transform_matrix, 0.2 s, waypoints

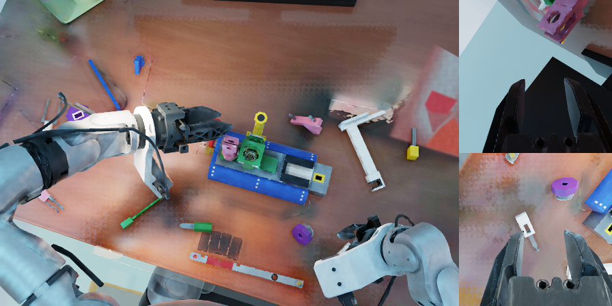R 197 -155 89, -2 34 -94, 78 59 20, 39. L 320 80 155, 46 -80 -38, 50 59 -64, 38. Camera 97 3 961, 22 6 -97, 26 -96 0
right matrix: -0.621 0.784 -0.016 0.197 0.734 0.588 0.341 -0.155 0.277 0.199 -0.940 0.089; gripper: 0.039
left matrix: -0.737 0.496 0.459 0.320 -0.107 0.585 -0.804 0.080 -0.668 -0.641 -0.378 0.155; gripper: 0.038

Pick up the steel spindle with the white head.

right matrix: -0.787 0.616 -0.019 0.193 0.611 0.784 0.111 -0.162 0.083 0.076 -0.994 0.067; gripper: 0.040
left matrix: -0.819 0.216 0.532 0.305 -0.348 0.550 -0.759 0.078 -0.456 -0.807 -0.376 0.161
